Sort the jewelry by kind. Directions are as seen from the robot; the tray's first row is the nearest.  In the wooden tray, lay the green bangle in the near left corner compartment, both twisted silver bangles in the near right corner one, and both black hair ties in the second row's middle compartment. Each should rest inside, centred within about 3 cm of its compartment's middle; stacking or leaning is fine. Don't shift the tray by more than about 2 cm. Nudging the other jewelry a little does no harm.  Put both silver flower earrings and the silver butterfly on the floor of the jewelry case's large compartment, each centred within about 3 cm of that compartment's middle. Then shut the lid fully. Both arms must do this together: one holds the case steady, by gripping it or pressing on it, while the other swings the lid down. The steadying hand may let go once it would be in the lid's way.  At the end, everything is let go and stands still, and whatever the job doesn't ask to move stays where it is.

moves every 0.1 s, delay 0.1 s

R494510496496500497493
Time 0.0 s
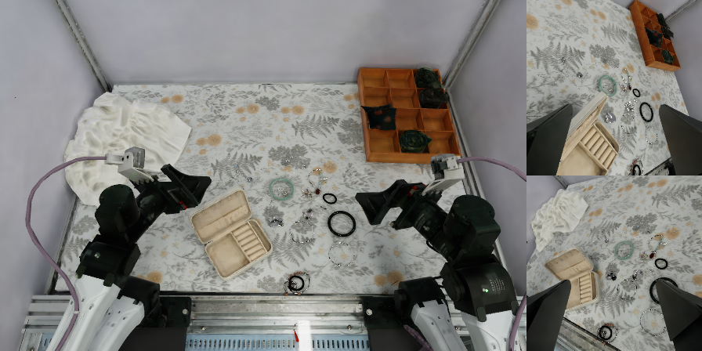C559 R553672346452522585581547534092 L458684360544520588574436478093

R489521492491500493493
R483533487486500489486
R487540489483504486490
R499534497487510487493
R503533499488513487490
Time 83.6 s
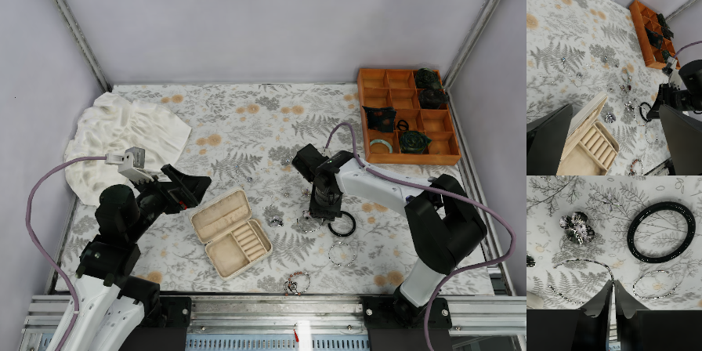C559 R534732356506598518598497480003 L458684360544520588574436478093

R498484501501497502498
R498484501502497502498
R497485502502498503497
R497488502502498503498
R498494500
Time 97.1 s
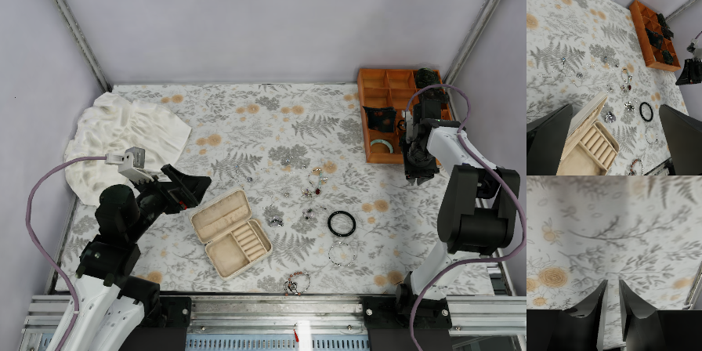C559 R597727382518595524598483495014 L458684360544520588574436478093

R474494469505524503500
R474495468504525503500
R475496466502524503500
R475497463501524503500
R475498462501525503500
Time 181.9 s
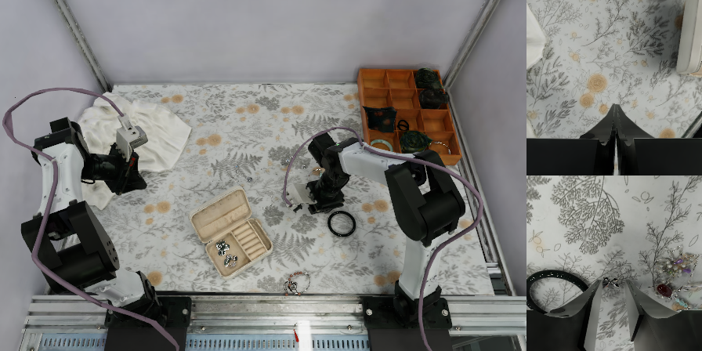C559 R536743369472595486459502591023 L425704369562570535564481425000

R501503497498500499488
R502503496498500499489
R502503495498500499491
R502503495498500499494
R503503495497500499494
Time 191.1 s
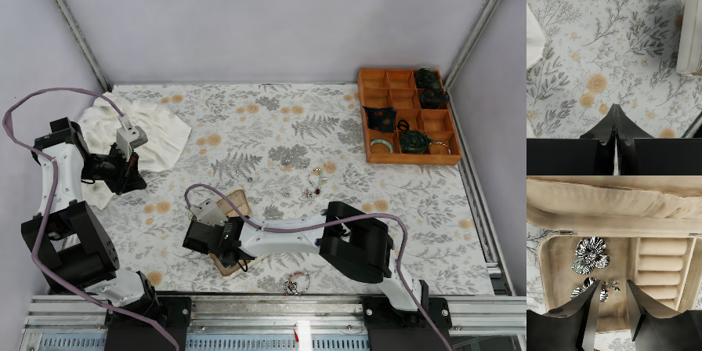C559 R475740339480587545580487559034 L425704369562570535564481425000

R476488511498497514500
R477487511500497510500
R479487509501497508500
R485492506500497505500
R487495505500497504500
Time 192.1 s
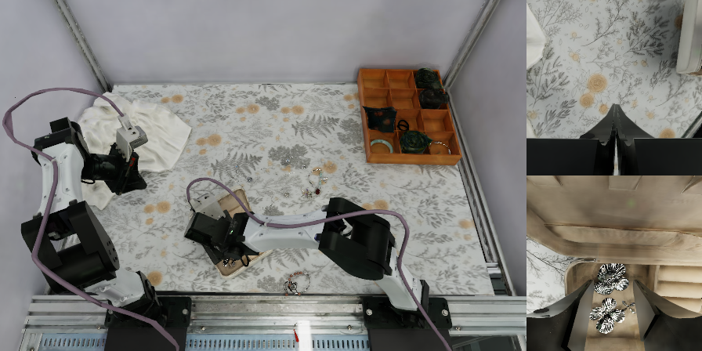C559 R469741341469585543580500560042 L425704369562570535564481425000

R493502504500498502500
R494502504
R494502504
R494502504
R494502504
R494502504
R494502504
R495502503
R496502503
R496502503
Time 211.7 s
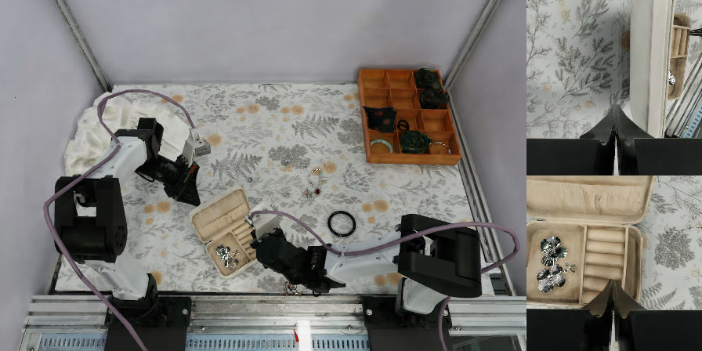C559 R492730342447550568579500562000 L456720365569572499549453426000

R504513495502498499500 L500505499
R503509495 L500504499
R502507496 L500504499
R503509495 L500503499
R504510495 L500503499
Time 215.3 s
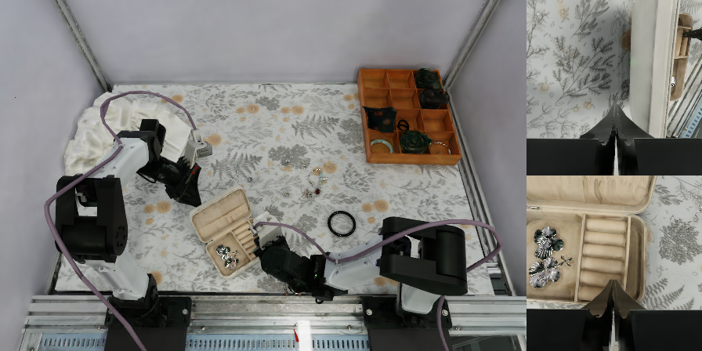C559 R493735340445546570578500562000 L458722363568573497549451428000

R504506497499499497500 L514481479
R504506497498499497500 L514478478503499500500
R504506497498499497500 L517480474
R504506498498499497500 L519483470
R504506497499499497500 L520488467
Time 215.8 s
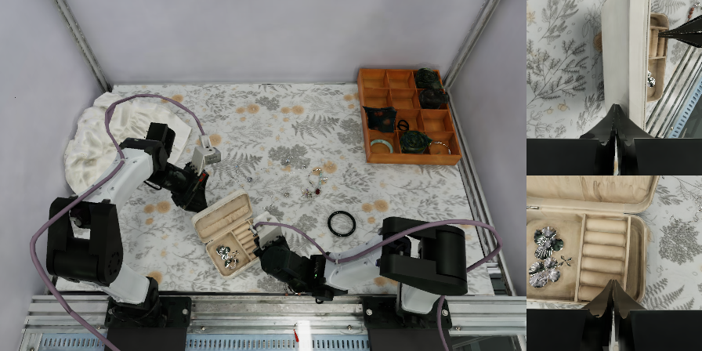C559 R493735340445546570578500562000 L464716354568574498548454426000

R504506497498499497500 L520492466499497499500
R504506497498499497500 L519498467499496499500
R504506497498499497500 L519503469499496499500
R497497504499499501500 L514504479500496500500
R490488511500499505500 L510504490501496500500
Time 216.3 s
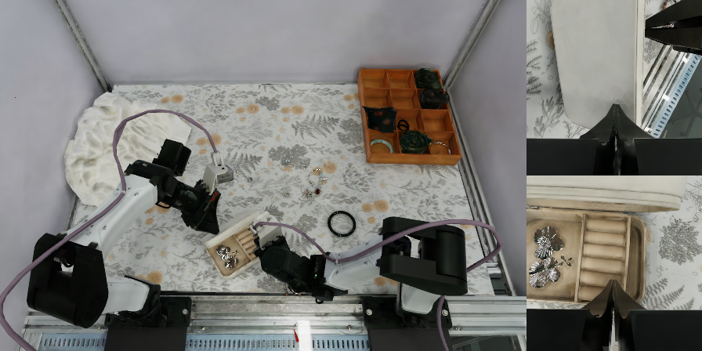C559 R493735340445546570578500562000 L471715341568573496547452426000

R494477507501499507500 L506502498502496500500
R497467502501499509500 L504503501502496499500
R509461494501500508500 L504503500503497499500
R520457490502501507500 L504503499503498499500
R518456492503503509500 L503502500504499499500
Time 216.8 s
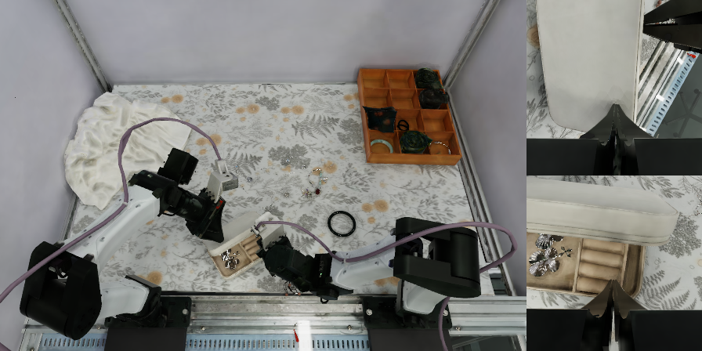C559 R497734337444551565575499566000 L473716338568573496550451429000

R518453495503505511500 L504503499504499499500
R519452498504507512500 L504504498504499499500
R519453500504508512500 L505504498504499499500
R523454506504509511530 L506507496504499499500
R527456513504510509530 L507509495504499499500
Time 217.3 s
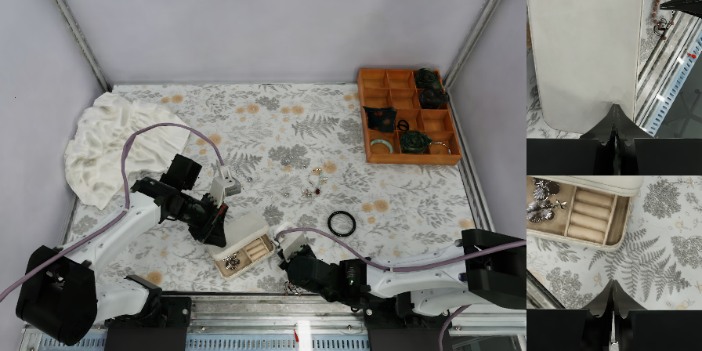C559 R510729329444556561571495570001 L475718336568574496549451428000

R521462517504510509526 L506508496504499499500
R519464524505509511532 L507510497504498499500
R516467529505509512530 L507510499504498499500
R512468529505507513522 L507511499504498499500
R499464523506505515500 L507513500505498499500
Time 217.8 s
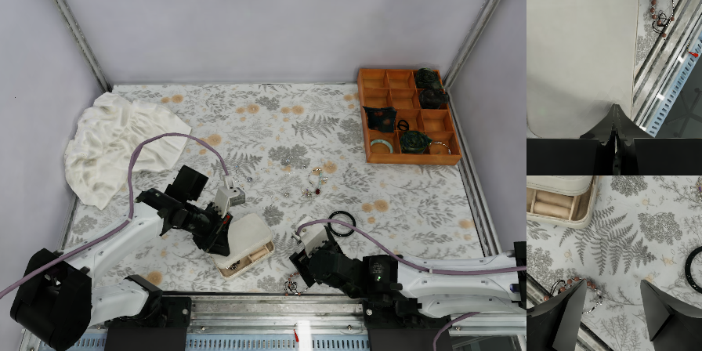C559 R523726331450560563574492566059 L477723331567574495549451428000

R488464517507503515500 L507513501505498498500
R483466515507503515500 L506511502505498498500
R482466515508504515500 L506509504505497498500
R482464516508505516500 L505507506505498498500
R482464517508505517500 L505507506505498498500
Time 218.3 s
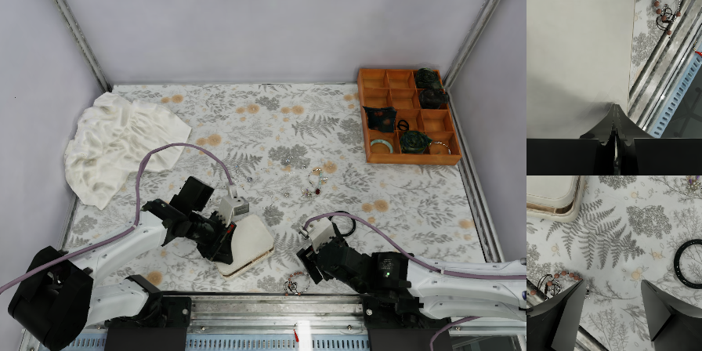C559 R526726332451562561574492567059 L478728328567574495550451429000

R482464517508505517500 L504505507505498498500
R481465515508505516500 L503506508505499498500
R482469513507504514500 L502507510505499498500
R483474510506503512500 L501508511505499498500
R485478507504501510500 L501507509504499499500
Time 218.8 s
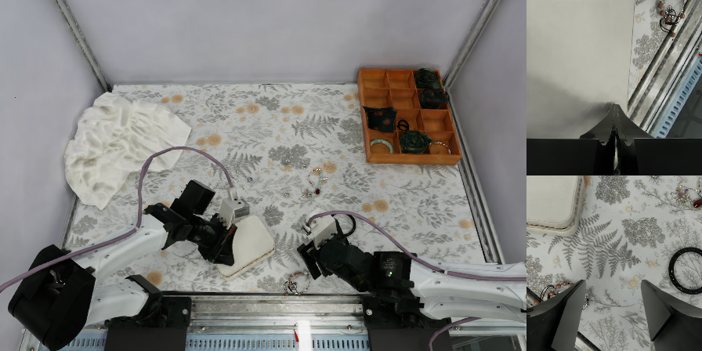C559 R525722335449556566576494564059 L479730328567574496550451429000

R488484504503500508500 L501504508505499499500
R492490502501500505500 L501504508505499498500
R495496500 L501504509505499498500
R498499500 L501504509505499499500
L501504508505499499500
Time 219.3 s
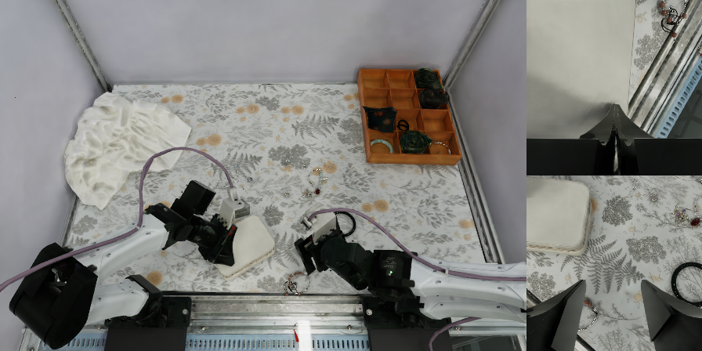C559 R521717337446549568577498563059 L479731328567574496550451429000

R501503499 L501504508505499499500
R501504499 L501503509505499499500
R501504499 L501504509505499499500
R501504499 L501504509505499499500
R501503499 L501503508505499499500
R501502499 L501503508505499499500
R501502499 L501503508505499499500
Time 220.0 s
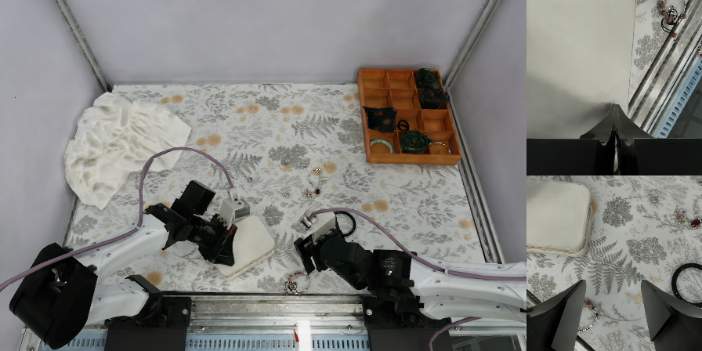C559 R521717337446549568578498563059 L479731328567574496550451429000

R501502498 L501503508505499499500
R501502498 L499486508505499499507
R501502498 L496469509505499499507
R501502498 L484451509505499499536
R501502499 L472437509505500499533
L464439503503501499540
L461447491499504500526
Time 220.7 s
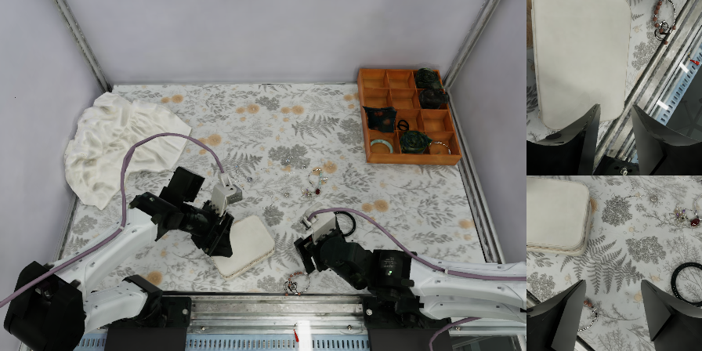C559 R522718337446550568578498563059 L475717334568573504553455428037

L473467483496506500520
L485481480495507499507
L496491482496507498500
L500493487498506497500
L502492493500504497500
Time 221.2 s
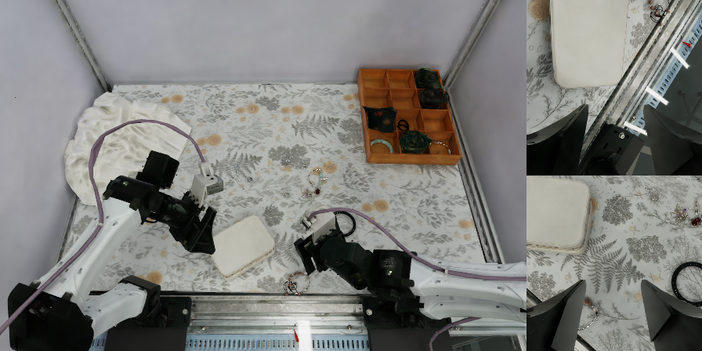C559 R522718336446550568577498563059 L466708332566575501553454429060

L503492496501503496500
L503492498501502496500
L502493500501501497500
L501495501
L501497501
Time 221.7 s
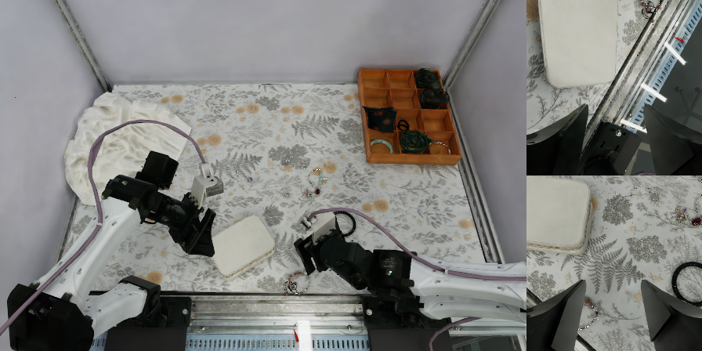C559 R521718336446550567577498564059 L467707331568573498550452427060

hold
hold
hold
hold
hold
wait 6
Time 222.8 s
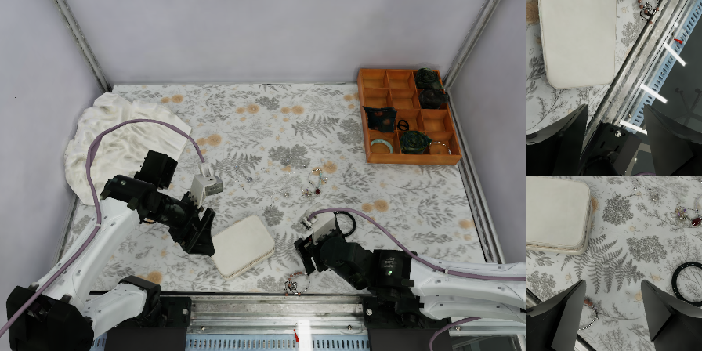C559 R521718336446550567577498564059 L467706331568573499549453427060

hold
hold
hold
hold
hold
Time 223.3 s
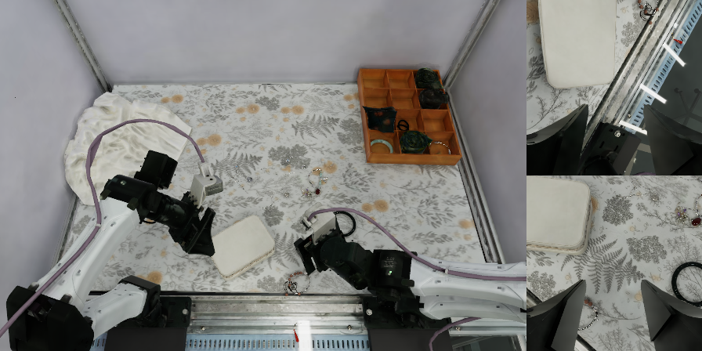C559 R521718336446550567577498563059 L467706331568573499550452427060

done
